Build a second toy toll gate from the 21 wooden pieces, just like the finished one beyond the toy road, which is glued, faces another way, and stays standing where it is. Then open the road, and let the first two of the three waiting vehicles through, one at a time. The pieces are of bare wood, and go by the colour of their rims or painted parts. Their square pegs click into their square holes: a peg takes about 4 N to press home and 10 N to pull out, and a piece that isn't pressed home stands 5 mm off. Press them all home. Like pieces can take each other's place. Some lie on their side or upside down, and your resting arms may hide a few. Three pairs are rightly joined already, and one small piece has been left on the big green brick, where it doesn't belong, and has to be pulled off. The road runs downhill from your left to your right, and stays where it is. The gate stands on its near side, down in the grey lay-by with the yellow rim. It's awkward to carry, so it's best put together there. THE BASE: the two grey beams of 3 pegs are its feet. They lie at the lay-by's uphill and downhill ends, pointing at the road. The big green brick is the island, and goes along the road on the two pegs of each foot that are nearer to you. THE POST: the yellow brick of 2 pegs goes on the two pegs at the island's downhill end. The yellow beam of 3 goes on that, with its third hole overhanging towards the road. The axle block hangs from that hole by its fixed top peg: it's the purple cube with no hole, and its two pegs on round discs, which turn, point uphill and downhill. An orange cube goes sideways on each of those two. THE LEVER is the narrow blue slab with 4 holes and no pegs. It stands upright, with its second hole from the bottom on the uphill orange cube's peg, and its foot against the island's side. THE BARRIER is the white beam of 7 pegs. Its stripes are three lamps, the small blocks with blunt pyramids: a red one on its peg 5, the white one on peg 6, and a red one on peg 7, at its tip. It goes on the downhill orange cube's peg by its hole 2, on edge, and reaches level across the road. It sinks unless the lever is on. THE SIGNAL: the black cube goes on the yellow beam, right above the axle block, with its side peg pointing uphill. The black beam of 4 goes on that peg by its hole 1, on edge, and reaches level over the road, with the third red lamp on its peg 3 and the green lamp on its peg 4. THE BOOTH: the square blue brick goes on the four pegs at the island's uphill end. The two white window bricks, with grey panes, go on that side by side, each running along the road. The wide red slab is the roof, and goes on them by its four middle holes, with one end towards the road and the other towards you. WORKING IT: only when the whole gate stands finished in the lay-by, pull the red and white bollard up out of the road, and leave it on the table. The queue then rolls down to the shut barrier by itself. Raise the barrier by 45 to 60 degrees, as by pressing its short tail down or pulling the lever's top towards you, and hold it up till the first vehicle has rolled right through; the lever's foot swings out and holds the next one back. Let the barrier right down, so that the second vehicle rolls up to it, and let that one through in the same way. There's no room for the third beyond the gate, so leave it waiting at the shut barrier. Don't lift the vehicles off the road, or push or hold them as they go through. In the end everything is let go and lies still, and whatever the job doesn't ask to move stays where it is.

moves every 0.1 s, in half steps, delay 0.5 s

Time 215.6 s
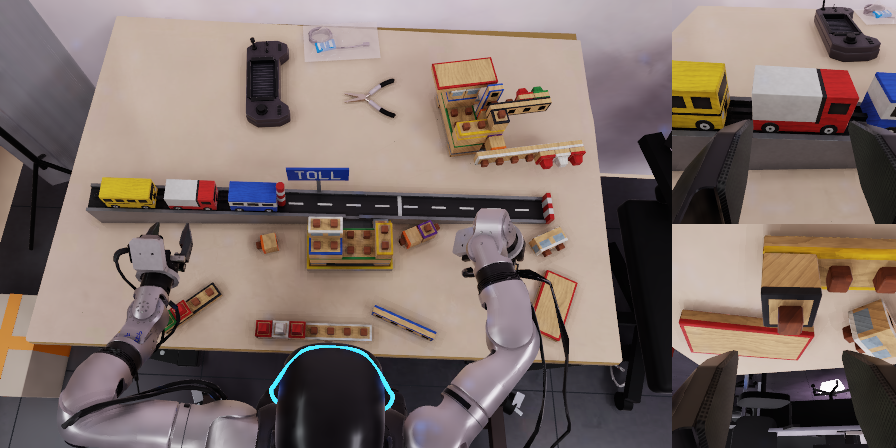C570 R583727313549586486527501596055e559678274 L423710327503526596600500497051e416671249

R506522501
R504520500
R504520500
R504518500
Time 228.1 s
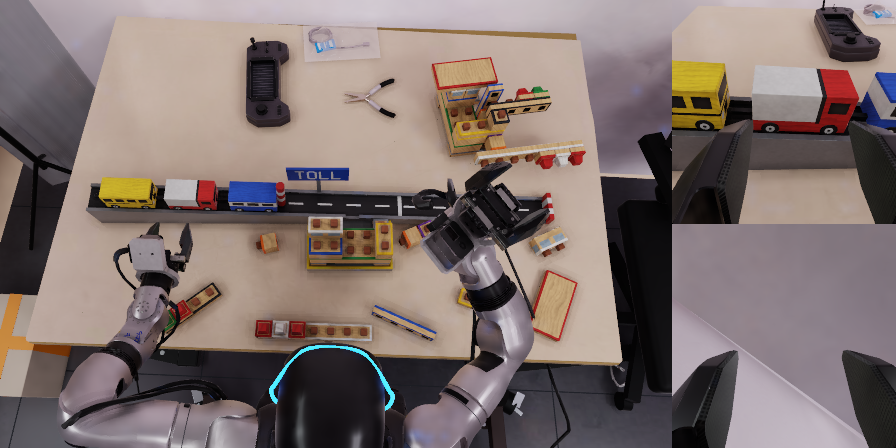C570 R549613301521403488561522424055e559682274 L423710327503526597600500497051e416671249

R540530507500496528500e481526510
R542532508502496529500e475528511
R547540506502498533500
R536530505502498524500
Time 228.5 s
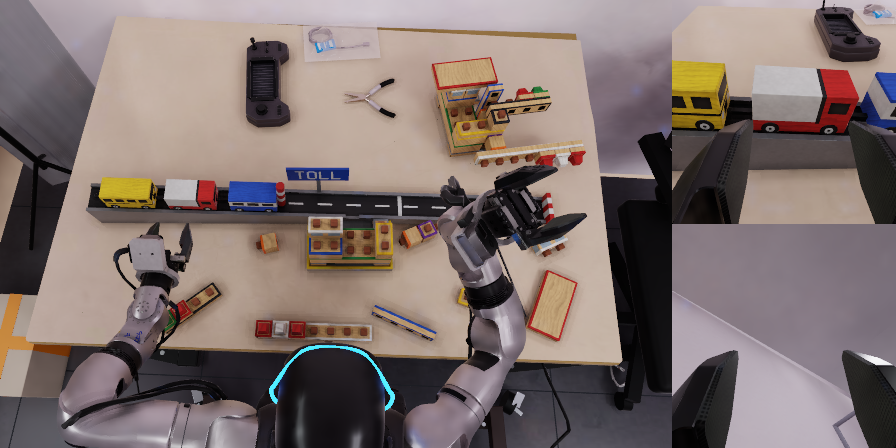C570 R560618302542410488556536425055e558686275 L423710327503526597600500497051e416671249

R534538506501498526500
R535548511500498532500
R528542511500496528500e472524509
R528546511498496527500e467526509
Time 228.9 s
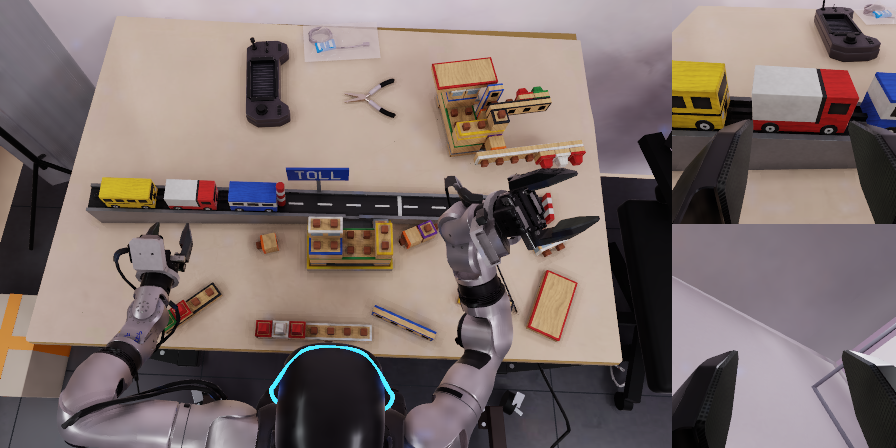C570 R569626304560420489548546425055e555690276 L423710327503526597600500497051e416671249

R529554510497500529500
R523542504500500523500
R518546505499500525500
R516558512497498529500
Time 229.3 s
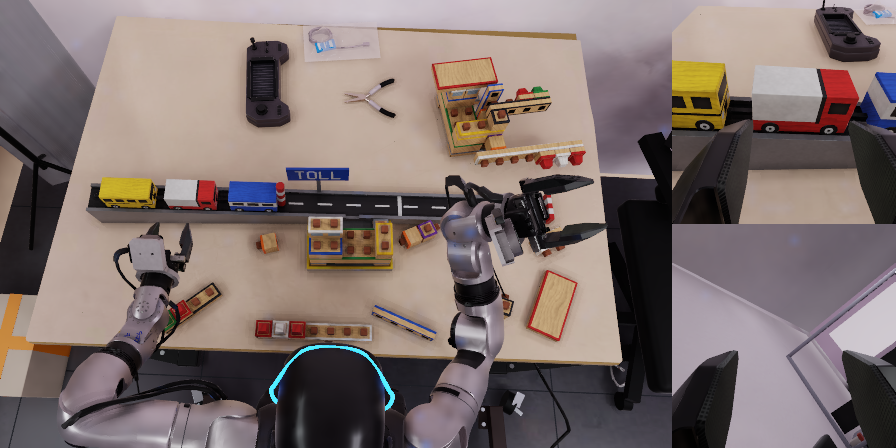C570 R576635306573433490539553425055e552694276 L423710327503526597600500497051e416671249

R514552512497498526500e462520506
R512554511497498526500e458520506
R509558508497500526500
R507546504497500521500
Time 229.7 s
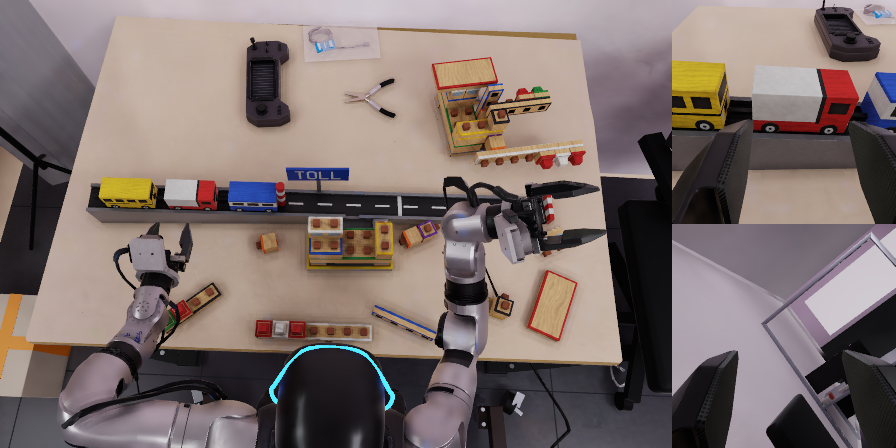C570 R582644307583445490528557423055e548698277 L423710327503526597600500497051e416671249

R500552507496500523500
R498560511496500528500e461512503
R496554511496498523500e459510504
R493552505495500520500
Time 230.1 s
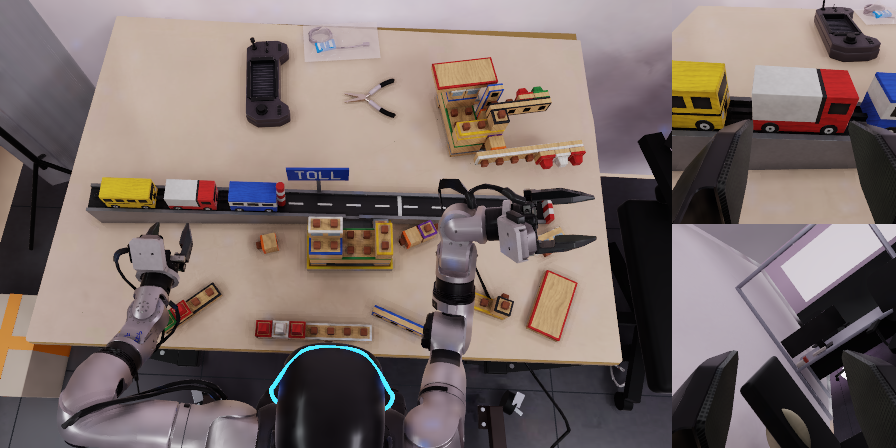C570 R586658309592463492516558420055e543701277 L423710327503526597600500497051e416671249

R492546502496500519500
R487548506495500520500
R488524509499498513500e470500504
R486518508499496509500e466498503
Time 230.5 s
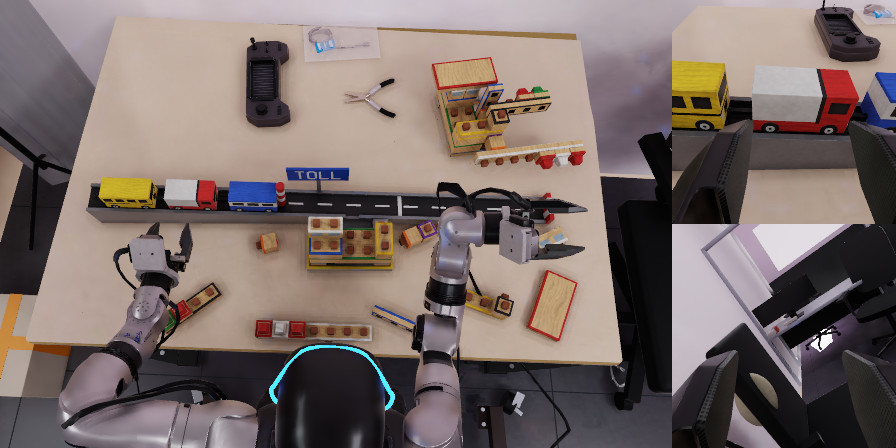C570 R588671311598480492504556417055e538704276 L423710327503526597600500497051e416671249

R484510504501496505500
R485506503501498503500
R485500505501498503500
R484500507
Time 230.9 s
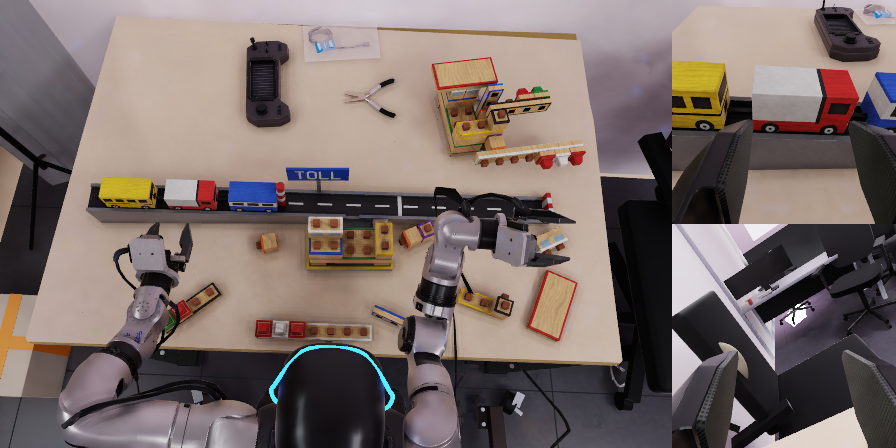C570 R588682310599494489494552415055e534706276 L423710327503526597600500497051e416671249

R483498509502496501500e475494504
R482496511503494502500e472492505
R483492509504496500500
R489488507504498498500
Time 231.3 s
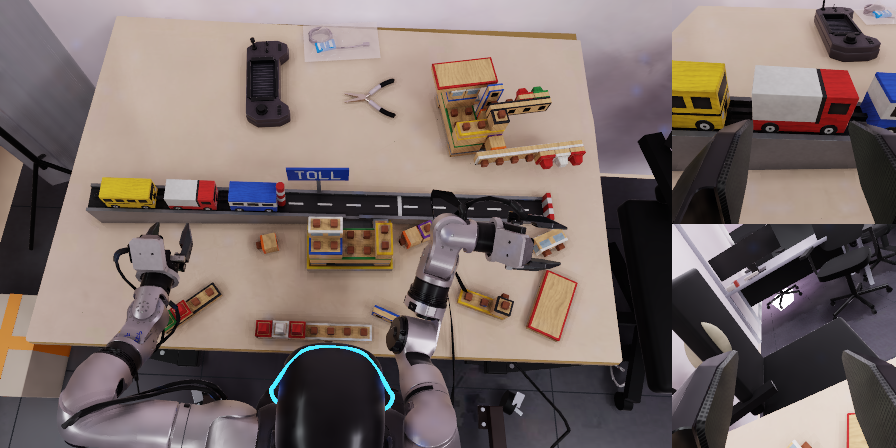C570 R588687309599500488489549413055e530706276 L423710327503526597600500497051e416671249

R485482510505496496500
R484478512505494496500
R484474512506494494500e484492504
R487472511507494492500e485492505
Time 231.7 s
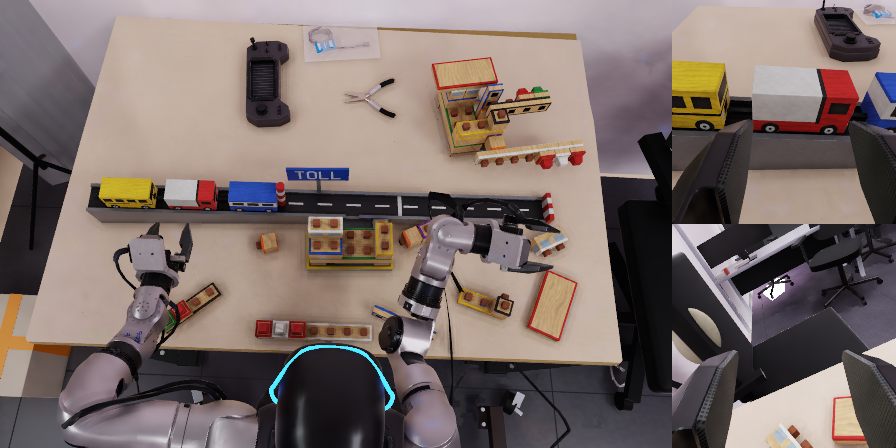C570 R587692309599506488486546412055e527706276 L423710327503526597600500497051e416671249

R487470511507494492500
R488470509508494491500
R487474511507496492500
R491484508505496496500
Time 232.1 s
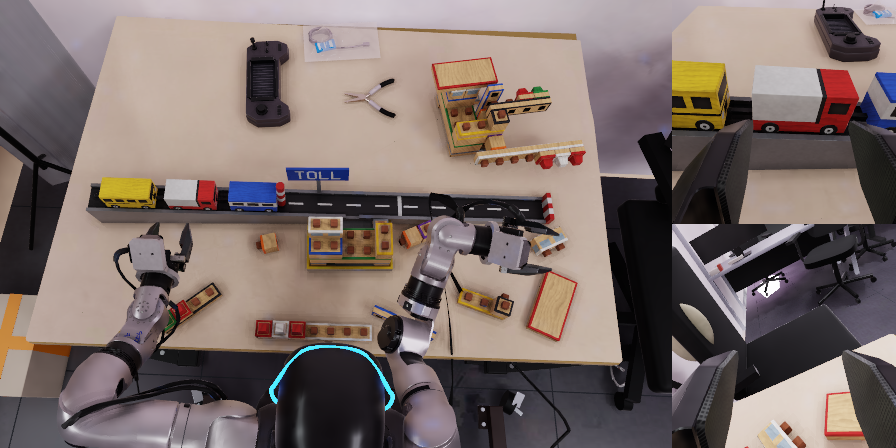C570 R587693309599507487485545412055e527706276 L423710327503526597600500497051e416671249

R495492504
hold
hold
hold
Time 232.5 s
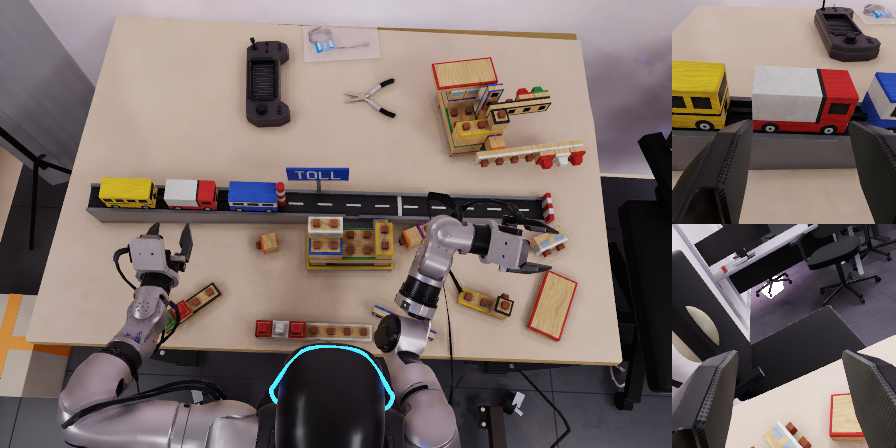C570 R586691310599505489488547413055e526706276 L423710327503526597600500497051e416671249

hold
R492532498494502510500
R487562495490504522500
R486572492487504527500
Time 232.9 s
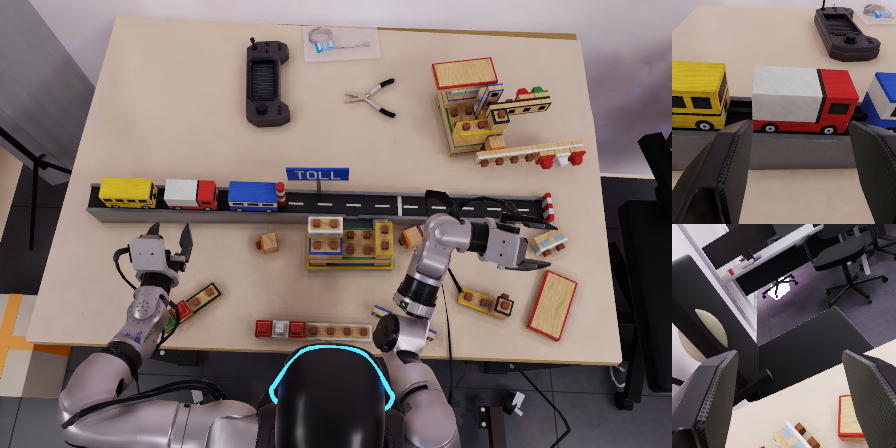C570 R586689310599504490489548413055e525705276 L423710327503526597600500497051e416671249

R485578489486504529500
R480580486483506529500
R480574486485506526500e472498496
R476574486484504528500e468496495
R473574480482506527500
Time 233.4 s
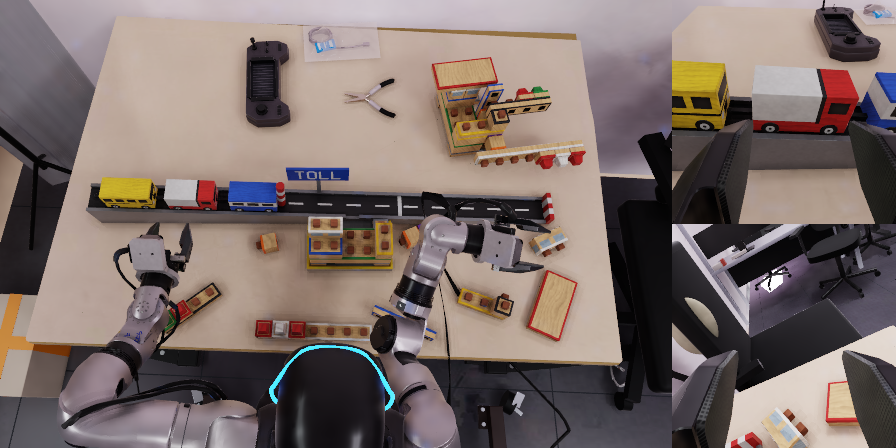C570 R583696310599512488484543411055e523706275 L423710327503526597600500497051e416671249

R477566480484506523500
R471566479483506522500
R466570478483504525500
R466566478483504525500e476496493
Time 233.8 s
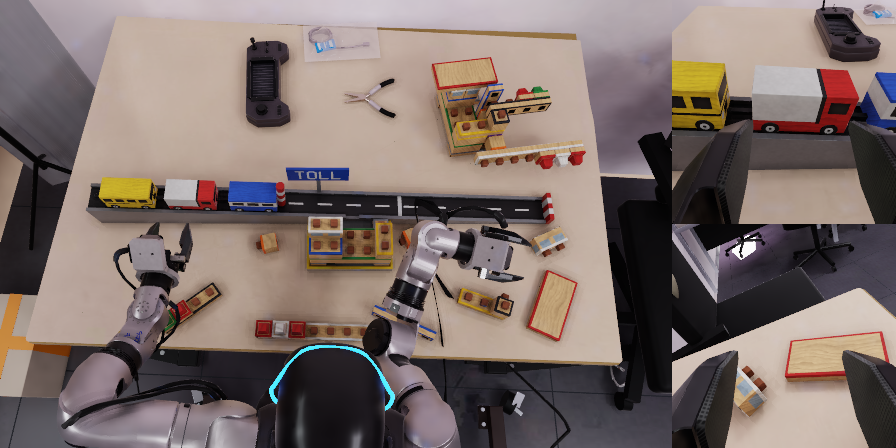C570 R579709308595528485476532408055e520707274 L423710327503526597600500497051e416671249

R478544485488504516500e479490500
R483532486489502512500
R484530484490502510500
R480528486491502511500
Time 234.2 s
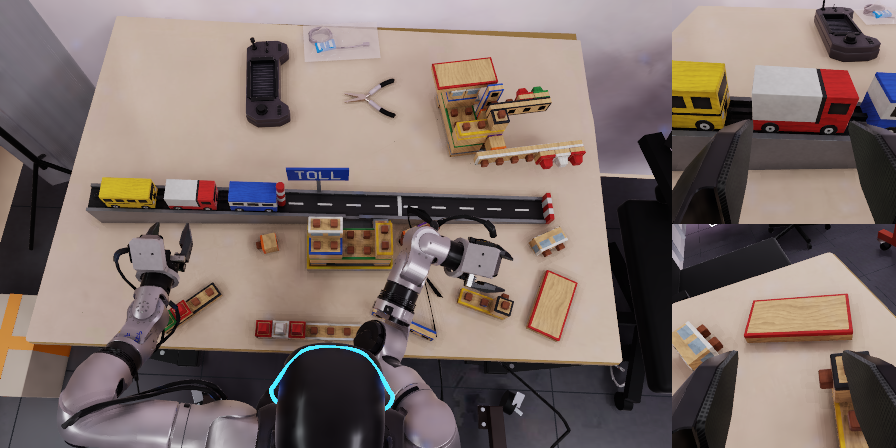C570 R574720305590538479470519407055e516707273 L423710327503526597600500497051e416671249

R485524487492502509500
R487522490493502508500
R487520490493500508500e487490502
R489518491494502506500e486486504
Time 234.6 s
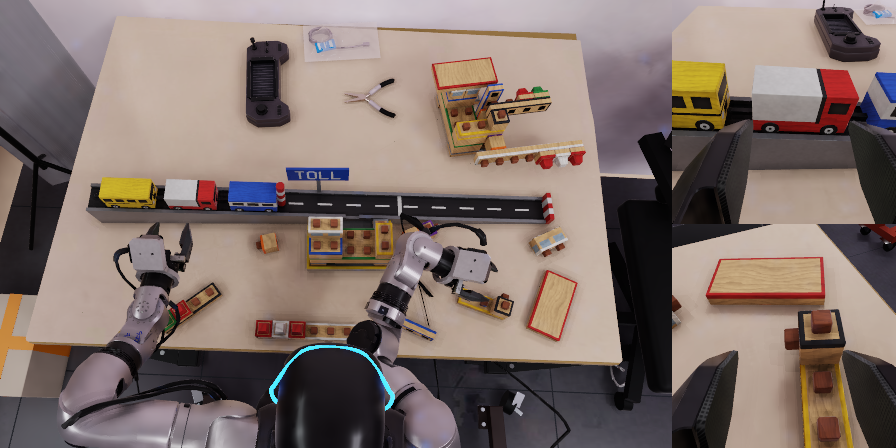C570 R570727302585546475467509406055e513706272 L423710327503526597600500497051e416671249

R492516491494502506500
R493516492495502504500
R491512495
R493506500
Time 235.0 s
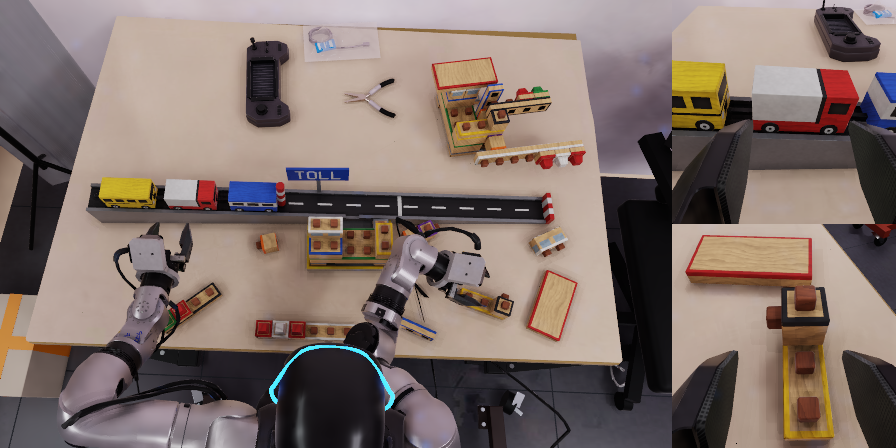C570 R567731301583549472466505406055e512706272 L423710327503526597600500497051e416671249

R497504501
hold
hold
R509516496
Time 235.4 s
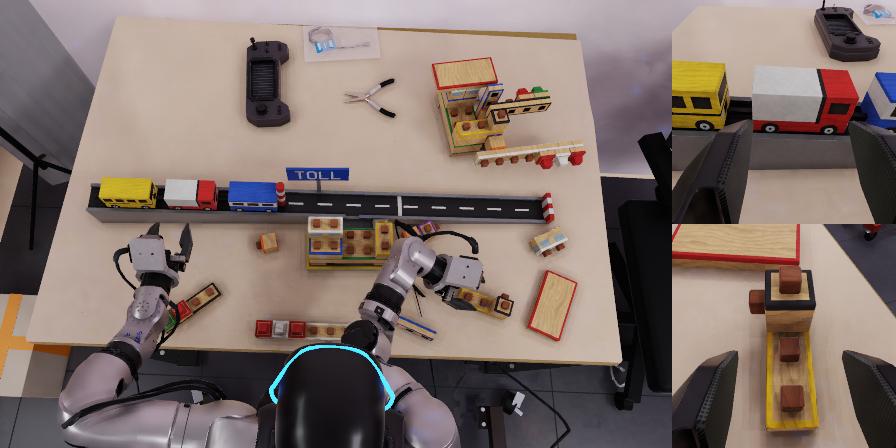C570 R566733299581550470465501406055e510704272 L423710327503526597600500497051e416671249

R517528494
R520534493
R512526495
R509522496
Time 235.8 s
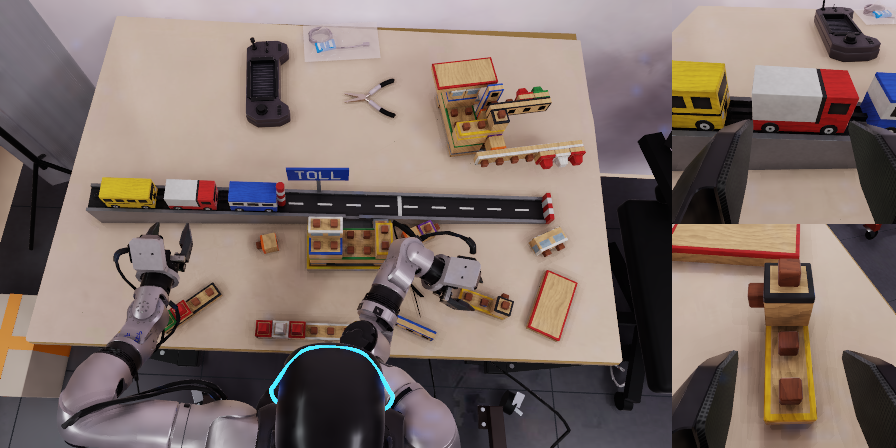C570 R566733299581551470465501406055e510705272 L423710327503526597600500497051e416671249

R508518498
R509518496
R508518498e504496505
R506516497e503494506
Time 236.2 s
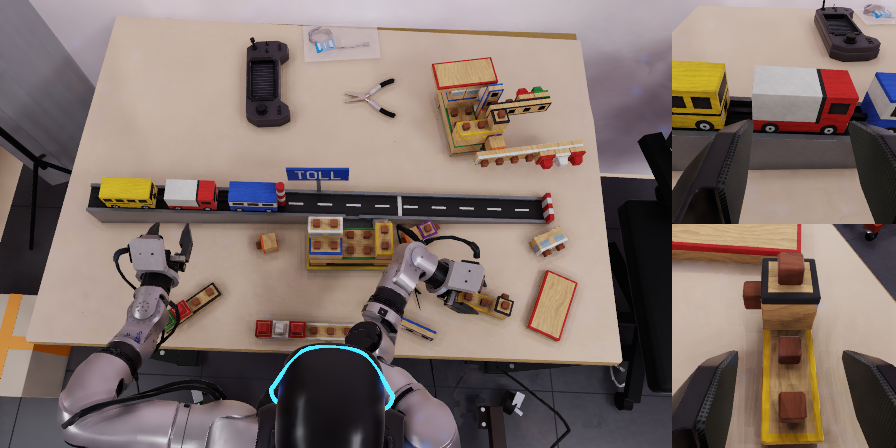C570 R569738298581550470465501406055e512706272 L423710327503526597600500497051e416671249

R506512497
R509512496
R507508500
R503506499
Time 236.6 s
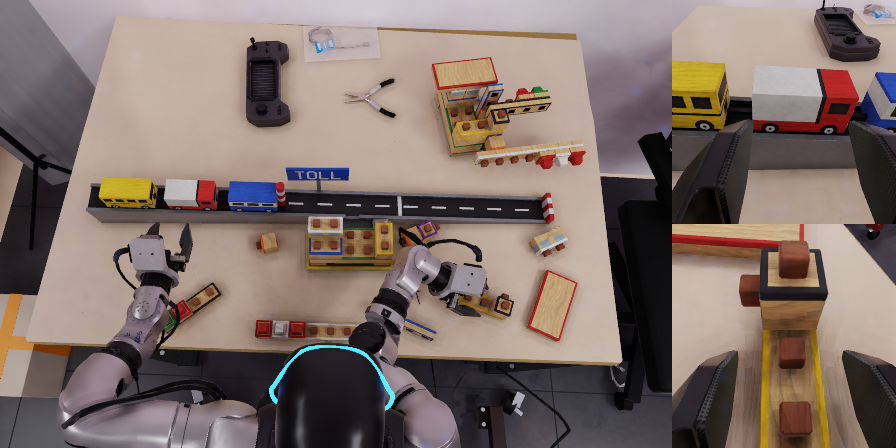C570 R570741297581550470465501406055e513707272 L423710327503526597600500497051e416671249

hold
R501502498499500502460
R501502498497500501460
R501502498499500502460
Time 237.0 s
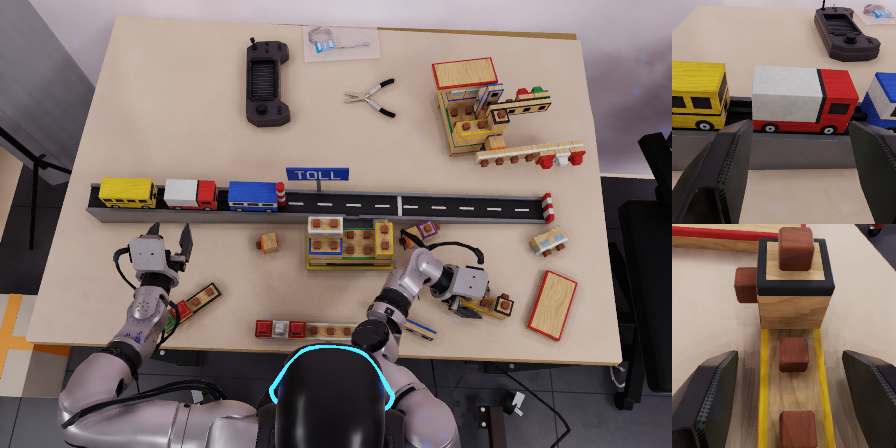C570 R572742297581550470465501406055e514707272 L423710327503526597600500497051e416671249

R500502500500500500469
R498500499500500500469
R498502499500500500469
hold
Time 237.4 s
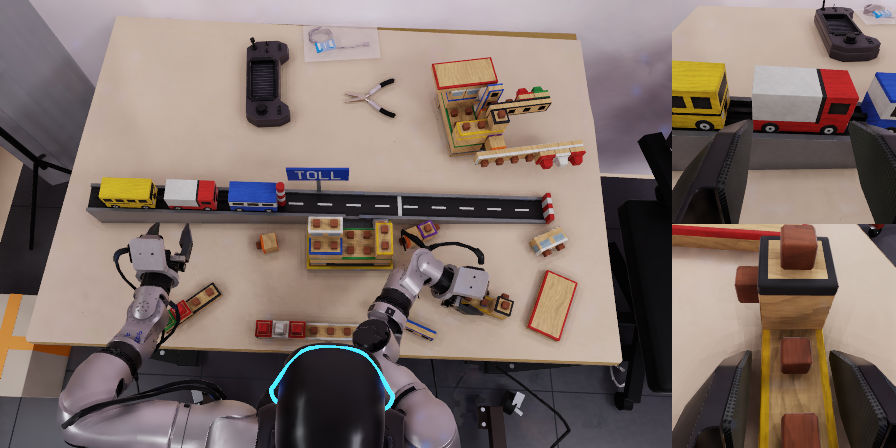C570 R572743297581551470465501406031e514707272 L423710327503526597600500497051e416671249

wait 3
R519476511505494496490
R541452521511488493490
R570430535520482486490
R586420547523474481490
R587426550524470479490
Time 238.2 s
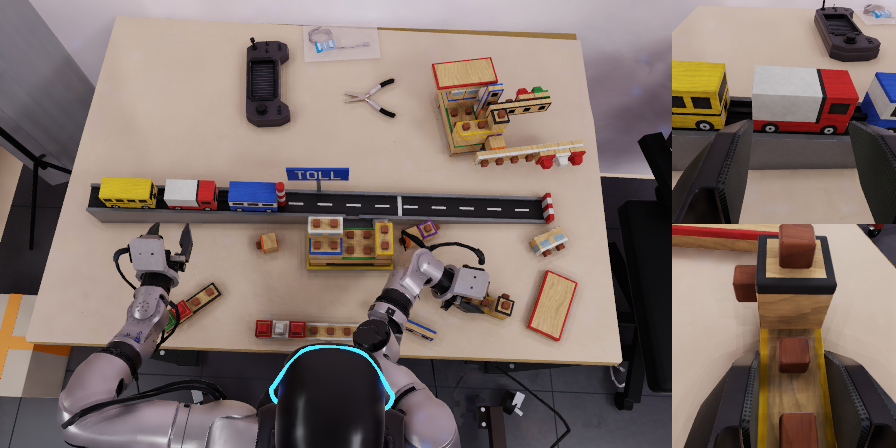C570 R572743297581550470465501406031e514707272 L423710327503526597600500497051e416671249

R579432552522468478490
R569434553520466477490
R562436552518464476490
R549436551517464478490
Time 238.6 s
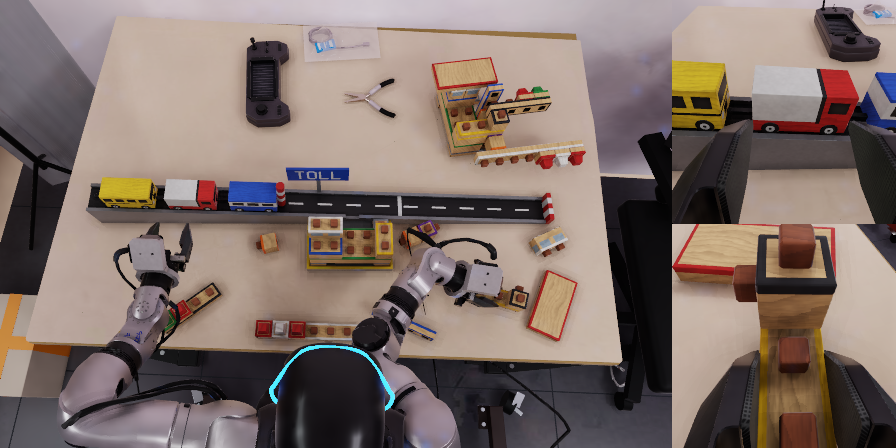C570 R582735301586548482475510404031e516706273 L423710327503526597600500497051e416671249

R542434552516464477490
R531434550514462476490
R525434549511462476490
R514434547511462476490
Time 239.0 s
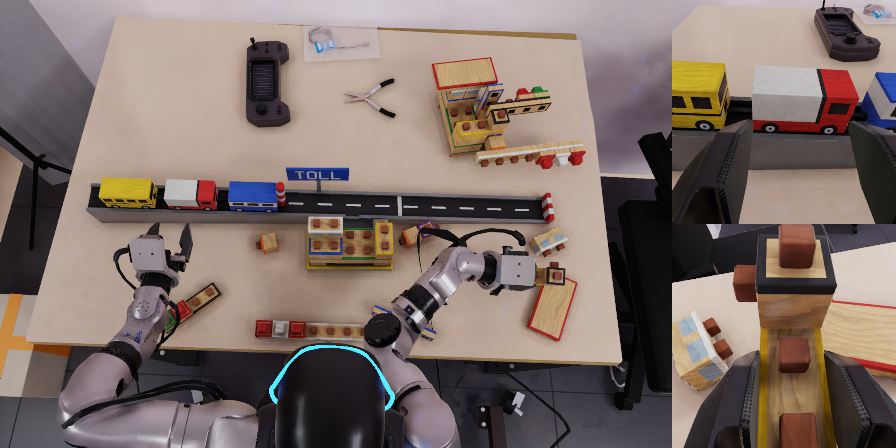C570 R595725310593537506497523403031e520706275 L423710327503526597600500497051e416671249

R508434546510462478490
R497440545507460479490
R493442544506460478490
R485446542503460479490
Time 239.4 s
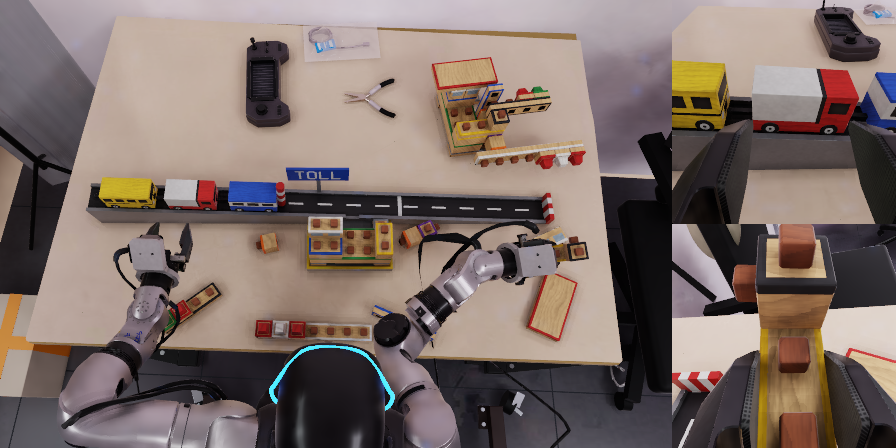C570 R601716318592524529522529407031e525707275 L423710327503526597600500497051e416671249

R479448541501460478490
R471454539500460479490
R467460537499460481490
R462466534497460482490
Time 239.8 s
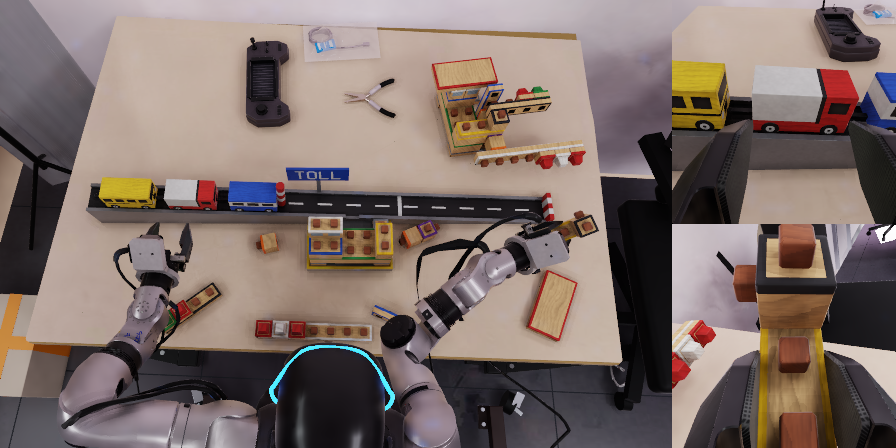C570 R601708327585513552547528416031e528708274 L423710327503526597600500497051e416671249

R458470529496460484490e524512486
R453478526494460483490e522514485
R448482526495460485490
R442486524494460487490
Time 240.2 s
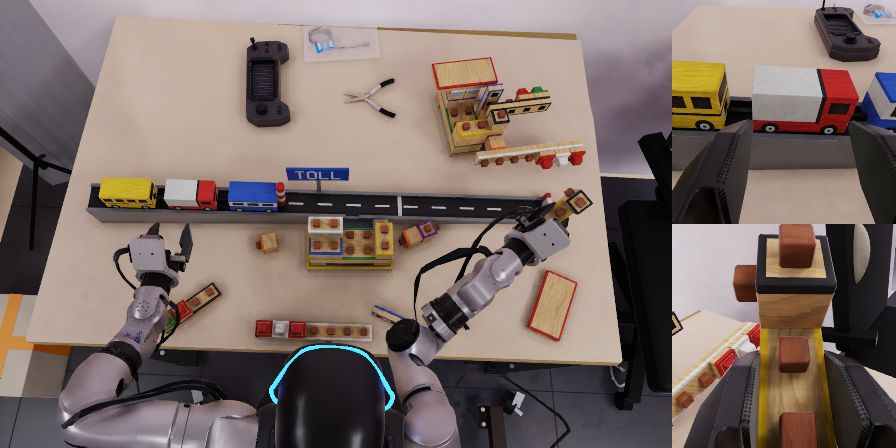C570 R596703334570505571569520431031e531710273 L423710327503526597600500497051e416671249

R446492518491460488490
R445500512488462489490
R445506508488462489490
R442512504487462490490
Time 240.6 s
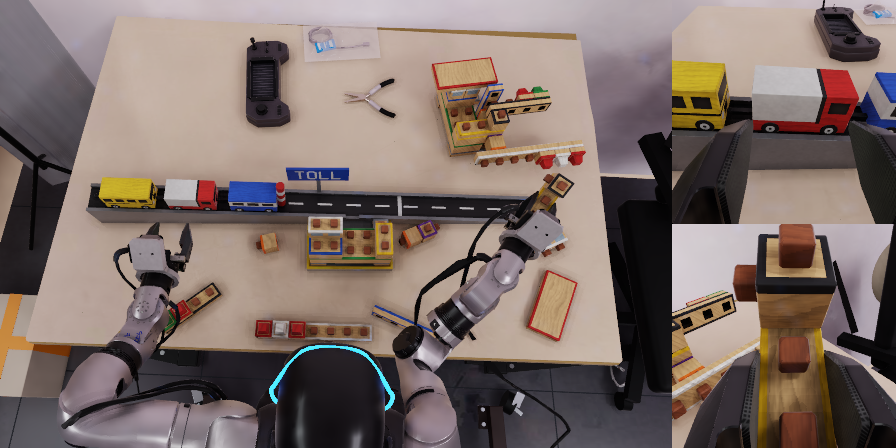C570 R588701339551505586586509449031e534712270 L423710327503526597600500497051e416671249

R444514498486462492490
R442518492483464493490
R444522489483464493490
R445528483482464495490
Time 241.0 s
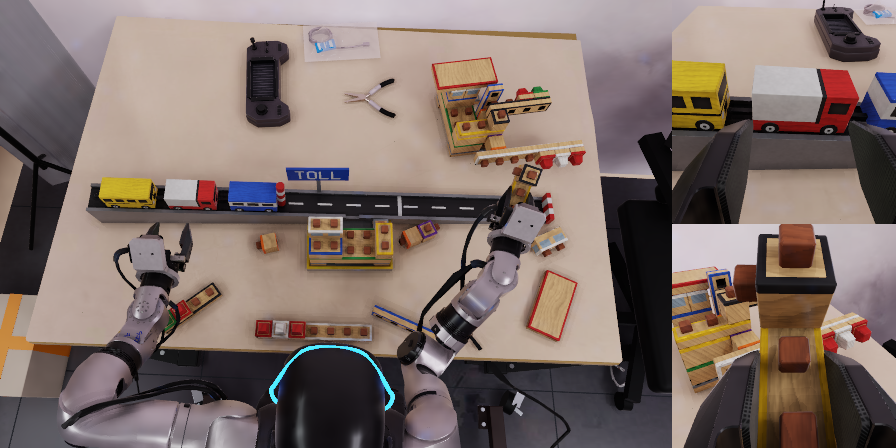C570 R577704342528511595596501472031e536714268 L423710327503526597600500497051e416671249

R447532479481466496490
R449536473480466498490
R451538469479468497490
R473520480488480497490
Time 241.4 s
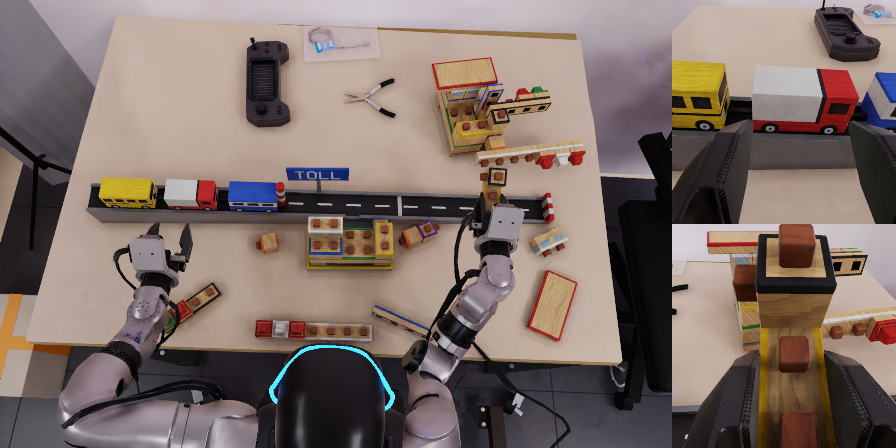C570 R566710342505522597600495496031e539716265 L423710327503526597600500497051e416671249

R479516481489484498490
R482516478490486501490
R483520474488484500490
R489510482493488500490
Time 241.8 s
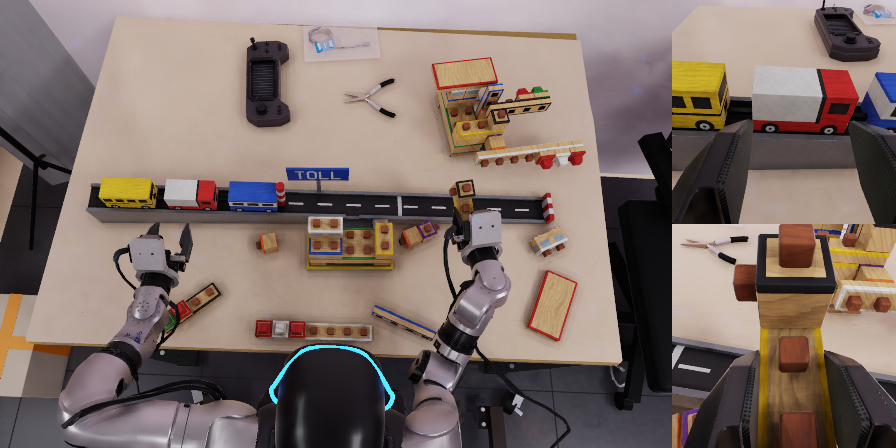C570 R555718337484536592598495519031e541718261 L423710327503526597600500497051e416671249

R495506485496492500490
R498506487497496501490
R502506489497498501490
R502500492499498502490e514500492
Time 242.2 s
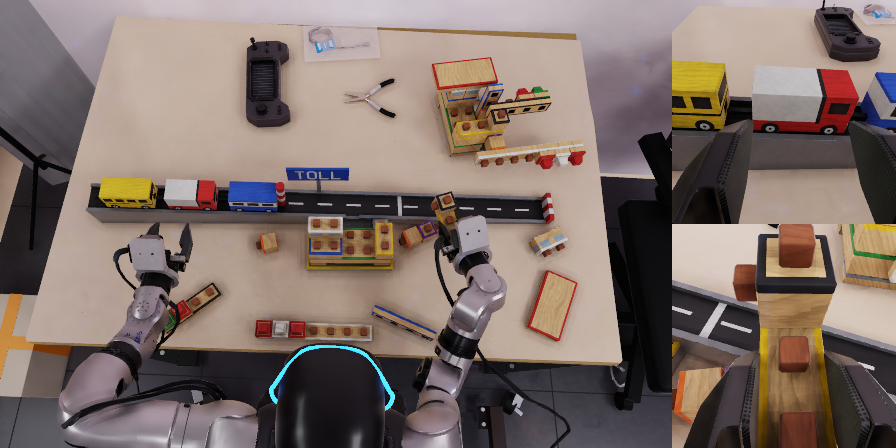C570 R550724334473544586595497531031e543719259 L423710327503526597600500497051e416671249

R502500492499498502490e514498492
R501500491499496502490
R502498492499498502490
R506496494
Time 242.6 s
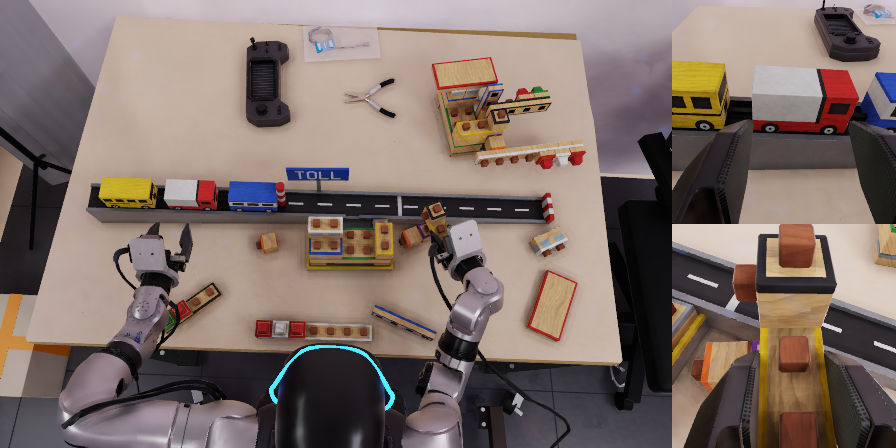C570 R547727331469549581593498537031e544719257 L423710327503526597600500497051e416671249

R508492498
R512488500
R511488502
R511488502
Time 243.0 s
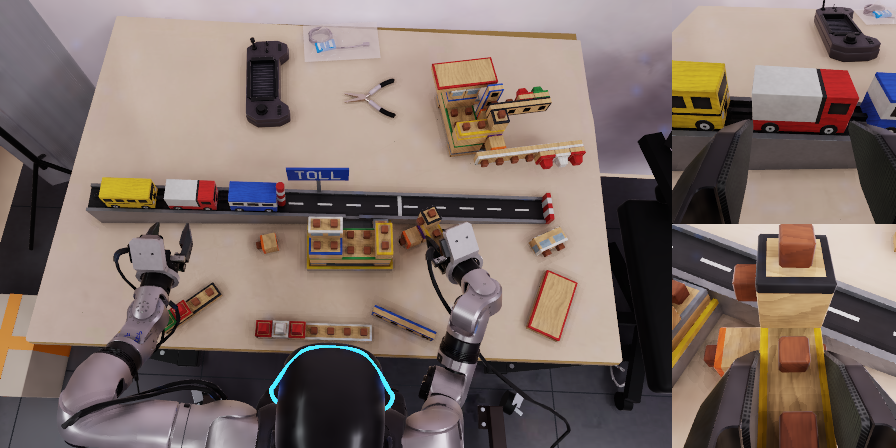C570 R545730330466552578592500540031e545720256 L423710327503526597600500497051e416671249

R511488502
R511488502
R507492500
R504496500
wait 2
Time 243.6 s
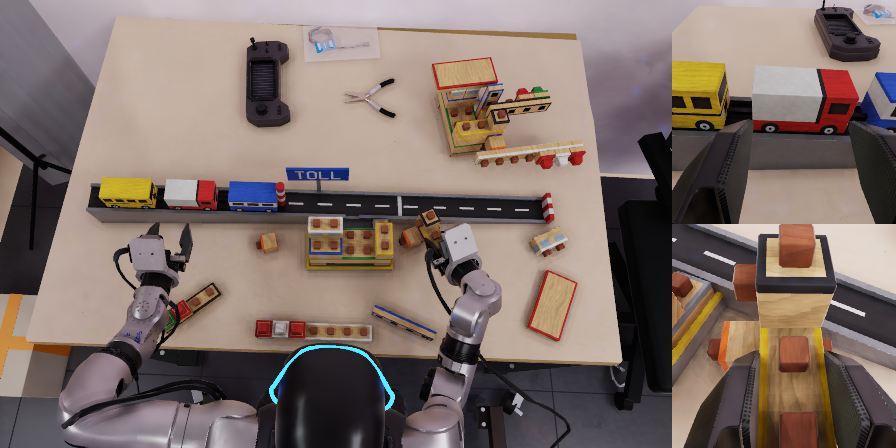C570 R545730329466552578592500540031e545720256 L423710327503526597600500497051e416671249

hold
R502508497
R504514493
R503516495
